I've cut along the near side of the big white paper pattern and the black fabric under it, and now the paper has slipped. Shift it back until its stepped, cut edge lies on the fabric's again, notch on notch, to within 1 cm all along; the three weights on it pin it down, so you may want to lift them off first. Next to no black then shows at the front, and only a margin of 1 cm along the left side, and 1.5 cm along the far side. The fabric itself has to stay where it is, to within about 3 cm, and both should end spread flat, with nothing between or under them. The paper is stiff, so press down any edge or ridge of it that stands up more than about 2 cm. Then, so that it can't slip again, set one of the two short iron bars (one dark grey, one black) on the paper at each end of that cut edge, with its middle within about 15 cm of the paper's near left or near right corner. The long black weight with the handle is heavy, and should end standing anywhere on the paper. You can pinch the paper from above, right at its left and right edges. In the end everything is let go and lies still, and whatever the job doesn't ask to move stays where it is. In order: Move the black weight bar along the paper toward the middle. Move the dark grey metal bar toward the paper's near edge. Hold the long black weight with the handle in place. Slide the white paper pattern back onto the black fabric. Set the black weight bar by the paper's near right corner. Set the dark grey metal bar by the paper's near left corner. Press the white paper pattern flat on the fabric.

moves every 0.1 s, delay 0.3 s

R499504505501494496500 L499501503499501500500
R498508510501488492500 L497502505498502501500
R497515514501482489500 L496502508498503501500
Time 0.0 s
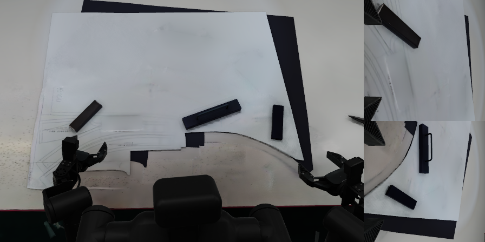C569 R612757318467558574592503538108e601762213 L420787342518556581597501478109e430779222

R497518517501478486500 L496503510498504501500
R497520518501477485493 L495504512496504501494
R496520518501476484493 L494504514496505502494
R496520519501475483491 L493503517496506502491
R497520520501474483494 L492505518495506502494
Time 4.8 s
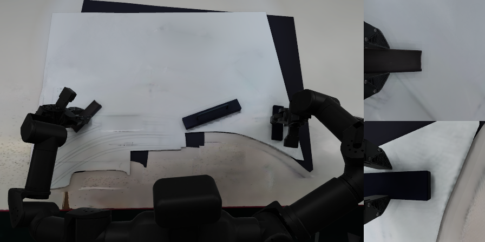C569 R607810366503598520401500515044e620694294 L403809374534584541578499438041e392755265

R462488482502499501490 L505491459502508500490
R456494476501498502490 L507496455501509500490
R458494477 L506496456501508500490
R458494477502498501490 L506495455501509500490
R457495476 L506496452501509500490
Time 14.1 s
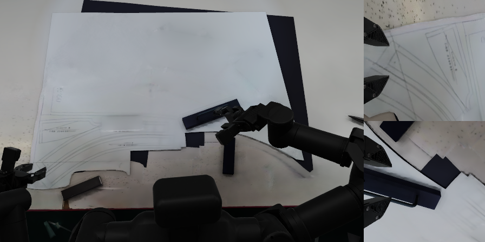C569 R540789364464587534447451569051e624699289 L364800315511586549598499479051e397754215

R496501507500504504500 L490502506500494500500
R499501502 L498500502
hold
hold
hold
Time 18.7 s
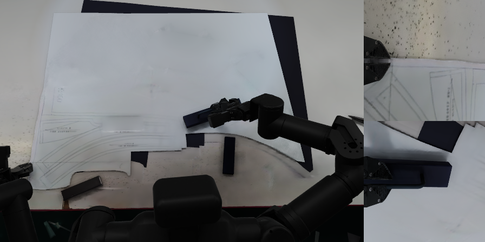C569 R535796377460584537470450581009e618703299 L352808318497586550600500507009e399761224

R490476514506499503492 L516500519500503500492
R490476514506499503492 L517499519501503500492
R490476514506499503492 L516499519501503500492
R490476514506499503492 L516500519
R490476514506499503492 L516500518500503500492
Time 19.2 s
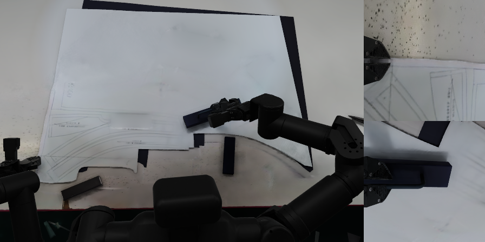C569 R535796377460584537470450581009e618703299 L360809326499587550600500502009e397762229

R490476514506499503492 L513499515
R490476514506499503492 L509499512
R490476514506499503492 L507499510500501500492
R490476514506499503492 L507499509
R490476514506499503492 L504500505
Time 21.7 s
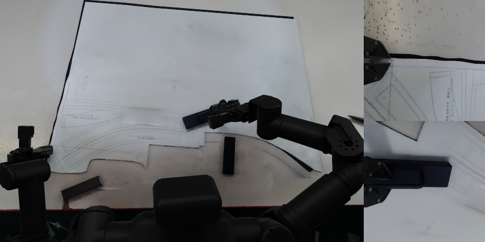C569 R535801377460584537470450581009e617705300 L369808336502587550600499497009e397764237

R499494503504499502492
R499496502503500502492
R500498501
hold
R500498501
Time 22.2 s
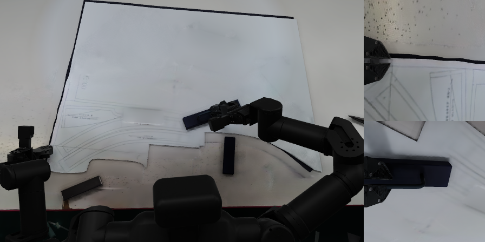C569 R535801377458582540470446579009e618705299 L369808336502587550600499497009e397764237

R500498501
R500498501
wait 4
R500499501500500500526 L500500500500501500526
R500499501500500500526 L500500500500501500526
R500500500500499500521 L500500499500500500521
R501504497499500499508 L500501499500500500508
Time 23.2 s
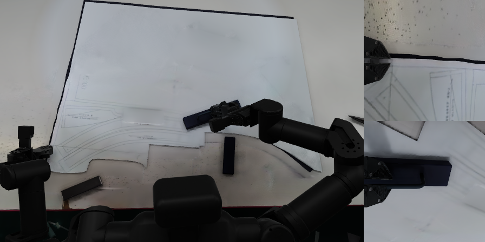C569 R535801377458581541470445578009e618706298 L369808336502587550600499497009e397764237

R502505497
R500503496
R500503497
R499502498
R502490493 L501488499
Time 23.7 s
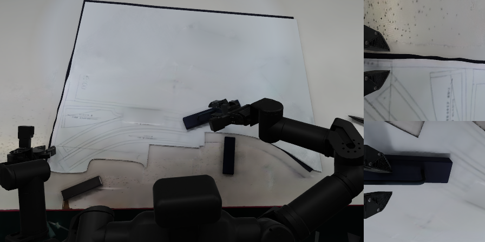C569 R535800378458580542471444578033e618705298 L369809336502586550600500497034e397764237

R505480487 L501477499
R510478478499492495507 L512470490498511502507
R514483469498484490507 L525471478496520504507
R515494468498478486513 L532484467493526506513
R515504469498475484511 L537497462492530505510
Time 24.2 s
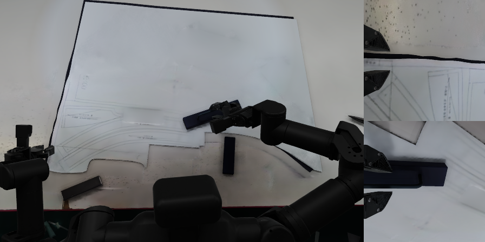C569 R536797374458581540470445578033e620704296 L369804335502587550600500497034e395762237

R517508468497474483516 L539503459491530505515
R517508467497474483512 L537505459491530506511
R517508465497474483516 L538506460491531506515
R518508462497474482511 L538508459491530506511
R517507463497475484514 L536508463492527505514
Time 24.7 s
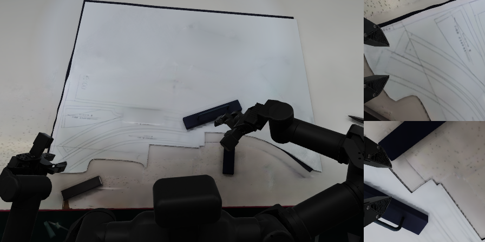C569 R544797353470594516424467556052e623699291 L389797318517592534584504446053e388745220

R514506464497477486510 L533508466493525504509
R511505474498484489509 L524506475495519503508
R506503482499489493505 L516505482496512502505
R503501492499494497500 L508502491498506501500
L503501497
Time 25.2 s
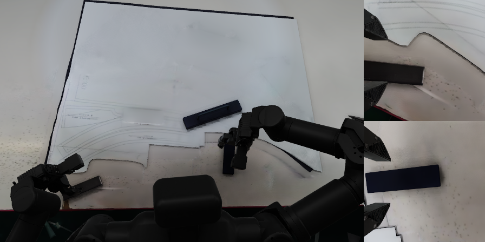C569 R553801334495600502402495518071e620695294 L406800300520597513547502412072e388734209

R500499502
hold
hold
hold
hold
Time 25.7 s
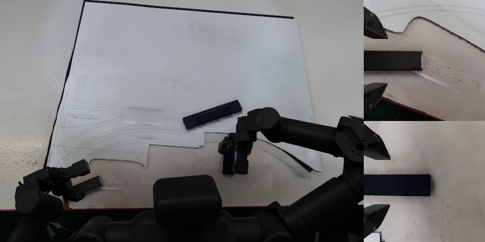C569 R554802330500600500401500510074e619694296 L409801297519598509540500408075e387731208

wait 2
R500508501 L499508500
R500517501 L498516500
R501523498500500499493 L498522498499500500492
R501525497500500499493 L497523498499500500492
R501521497499500500493 L498519498499500499492
R502517497 L498515499
R502509498500500499460 L500507500500500500460
R501504498500500499460 L501502500500500500460
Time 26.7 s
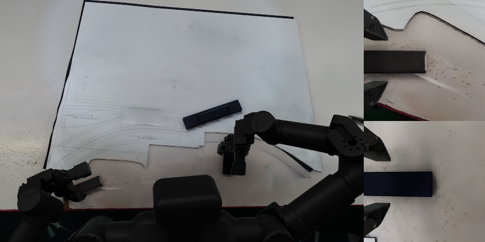C569 R553809331499600502401499510070e617696298 L408808297519598509540501408070e387732209

R500502498499500500460 L501500501500500500460
R500501498499500500460 L500500501501500500460
R500501498500500500460 L501500501501500500460
R500501498500500500460 L501500501500500500460
R500501498
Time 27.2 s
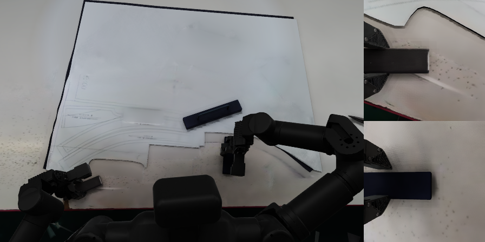C569 R554813331500600501401500511044e616698300 L407812296519598508540500408041e387732209

R500501498
R500501498
R500501498
R500501498
R500501498
R500501498
R500501498
R500493498 L500496500
R501484498 L500493500
R515476503 L499486501
R528473511502499501490 L498481504
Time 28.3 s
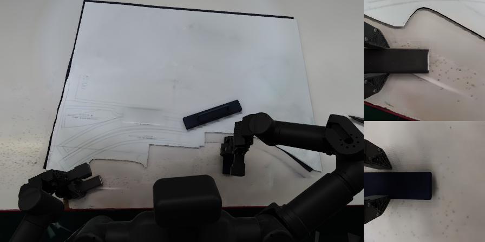C569 R554813331500600501401500511044e616698299 L407812297519598508540500408041e387732209

R545482514 L495480511
R553491516502500500490 L492481517
R557495515 L486486527502501501490
R556494514502500501490 L482491531
R556494514502500501490 L482494532501502501490
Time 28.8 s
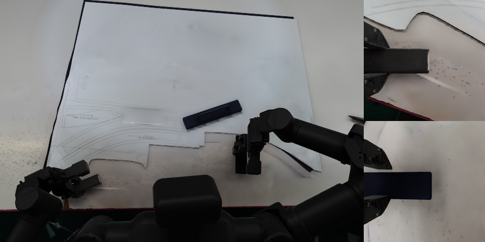C569 R568805331500600499400500508044e624697289 L407806298520598507540498408041e386732211

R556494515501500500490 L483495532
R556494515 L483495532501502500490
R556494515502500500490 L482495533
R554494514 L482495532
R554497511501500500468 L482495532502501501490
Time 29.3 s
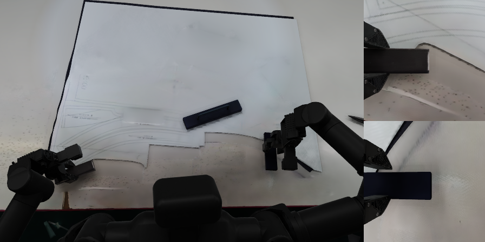C569 R598805334500600499400500505044e630700279 L400804312520598506538498407041e380730224

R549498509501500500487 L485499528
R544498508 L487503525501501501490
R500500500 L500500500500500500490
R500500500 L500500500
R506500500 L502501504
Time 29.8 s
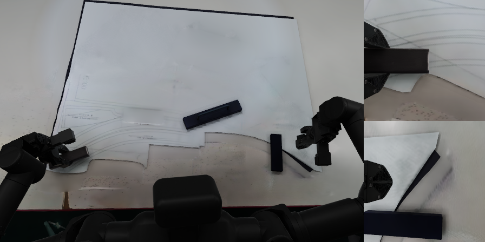C569 R625804339499600501400499504000e630701278 L392805326520598507536499407041e376726237

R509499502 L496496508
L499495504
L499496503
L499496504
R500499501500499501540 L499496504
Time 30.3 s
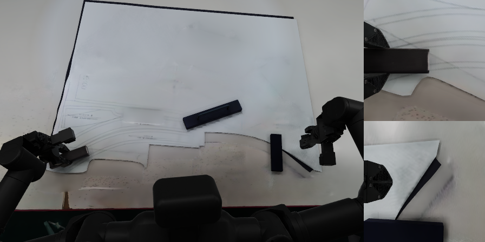C569 R627804339499600501400499505000e630701278 L392806326521598507537498407041e375725239

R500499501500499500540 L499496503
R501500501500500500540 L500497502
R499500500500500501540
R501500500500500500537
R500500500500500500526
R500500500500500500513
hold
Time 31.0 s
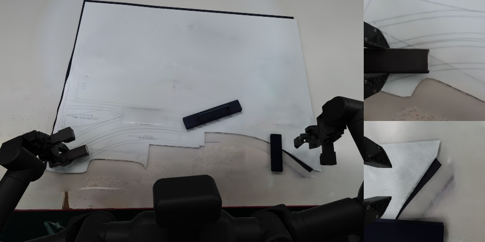C569 R627804339499600501400499504049e630701278 L392805327520598507537499407041e375725239

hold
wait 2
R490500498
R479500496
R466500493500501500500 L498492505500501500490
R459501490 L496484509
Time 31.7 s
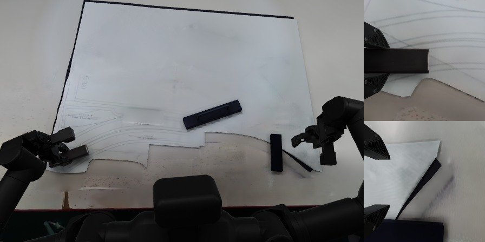C569 R627804339499600501400499504075e630701278 L392805327520598507537499407041e375725239

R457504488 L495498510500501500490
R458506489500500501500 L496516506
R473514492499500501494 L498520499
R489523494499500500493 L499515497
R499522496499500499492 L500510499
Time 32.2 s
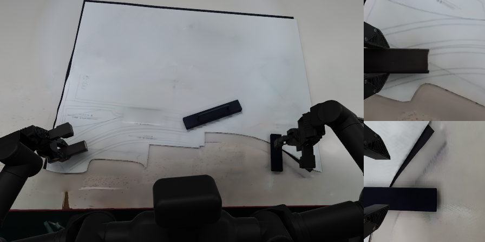C569 R610804336499600501400499506075e631702276 L391802330520598508535500406041e375723241

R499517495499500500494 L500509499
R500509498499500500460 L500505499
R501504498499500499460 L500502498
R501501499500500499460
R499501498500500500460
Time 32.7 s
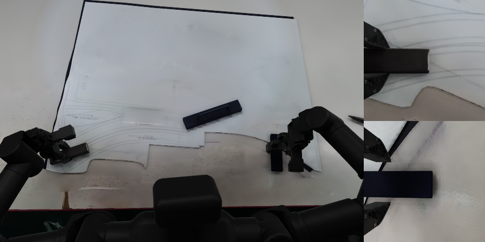C569 R602812335498600501400498506062e631703278 L391809330520598507535499406041e374721244

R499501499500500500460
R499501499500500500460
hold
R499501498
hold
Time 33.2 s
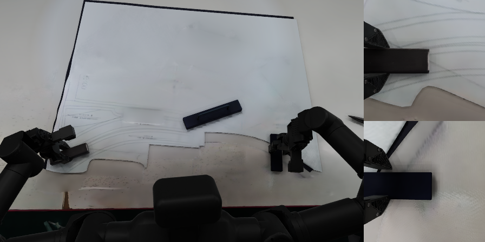C569 R603813335499600501400499506044e631703278 L391809330521598507535499406041e374721244

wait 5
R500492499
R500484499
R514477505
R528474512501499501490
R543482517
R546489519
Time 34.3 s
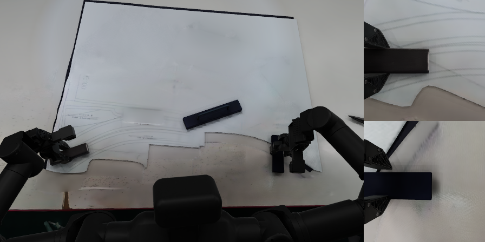C569 R604810333499600499400499506044e631703277 L391809330521598507535499406041e374721244

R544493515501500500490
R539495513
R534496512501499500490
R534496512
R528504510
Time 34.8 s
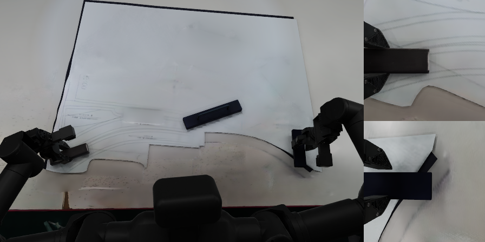C569 R624805337499600500400499505044e631701278 L391809330521598506535499406041e374721244

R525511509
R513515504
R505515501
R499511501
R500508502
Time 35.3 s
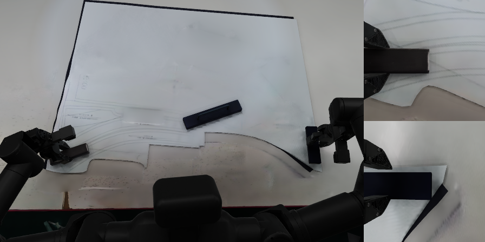C569 R640807341498600501400498504044e628701283 L391809330521598506535499406041e374721244

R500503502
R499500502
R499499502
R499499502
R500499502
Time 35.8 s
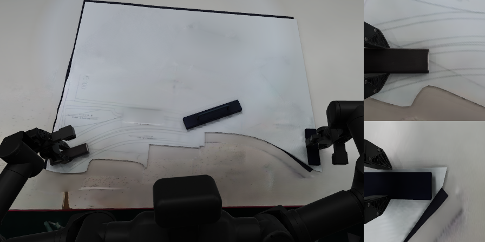C569 R641812341499600500400499504044e628703284 L391809330521598506535499406041e374721244

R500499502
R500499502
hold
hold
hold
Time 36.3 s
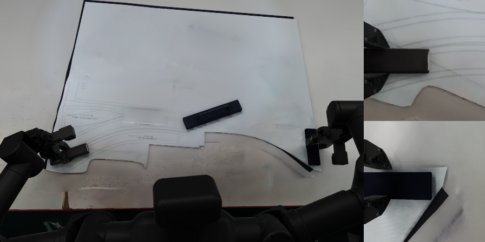C569 R641812341499600500400499504044e628703284 L391809330521598506535499406041e374721244

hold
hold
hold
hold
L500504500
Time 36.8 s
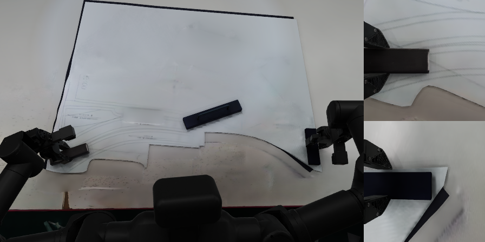C569 R641812341499600500400499504044e627703285 L391809330521598506535499406041e374721244

L499507500
R500500500500499500520 L499504500500501500522
R500500500500499500520 L500501501500501500522
R499500500500500500517 L500501500500500500519
R500502498500500500507 L499502499500499500508
R500502497 L499502498
R500502498 L500502499
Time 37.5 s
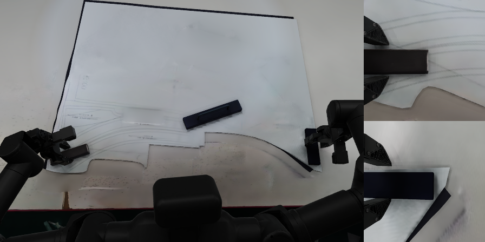C569 R641811342499600501400499503055e627702285 L391811330521598507534499406055e374721245

R500501499
L501501499
R501492499499500500507 L500492499500500500506
R501483499499500500507 L500483499500500500506
R503468502501500500511 L497469501500500500511
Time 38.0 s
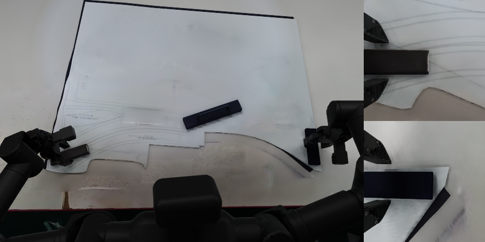C569 R641812342499600501400499503061e628702284 L390811330521598507535499406062e374721244

R505459503501500500509 L495460501500500500509
R507457504501500500506 L491458503502500500506
R510458505 L489459503
R509468504 L490469503
R507477503 L492477503
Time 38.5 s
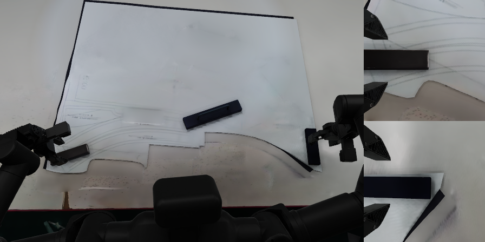C569 R642801340499600499400499503072e628699282 L389800329521598505534498406073e375722242

R504489501e497489500 L495489501
R501496501e498491500 L498496501
R502499499
hold
hold
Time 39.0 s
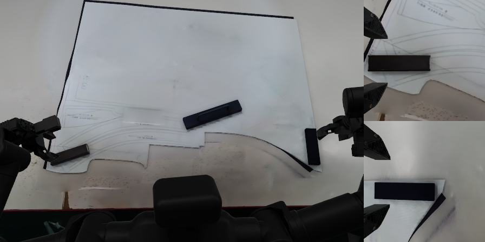C569 R646787342499600500400499503074e627693282 L386786330521598507534499406075e375723240

hold
hold
hold
hold
hold
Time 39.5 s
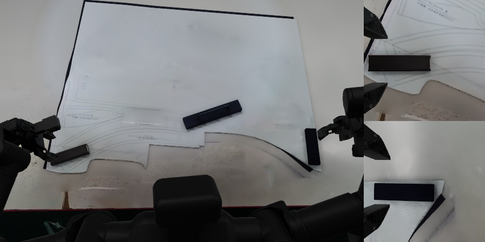C569 R646787342499600500400499503074e627693282 L386786330521598507534499406075e375723240

hold
hold
hold
hold
hold
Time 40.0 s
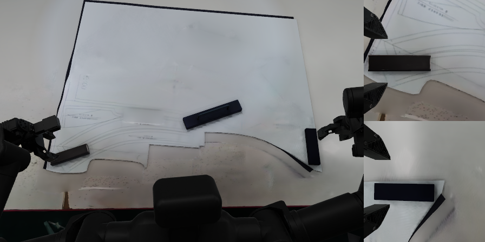C569 R646787342499600500400499503074e627693282 L386786330521598507534499406075e375723240

hold
hold
hold
hold
hold
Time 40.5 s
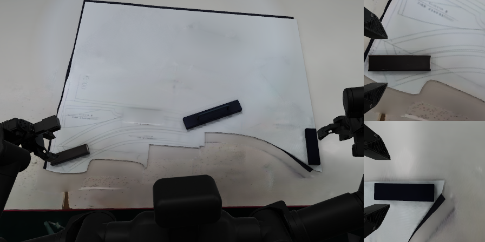C569 R646787342499600500400499503074e627693282 L386786330521598507534499406075e375723240

done
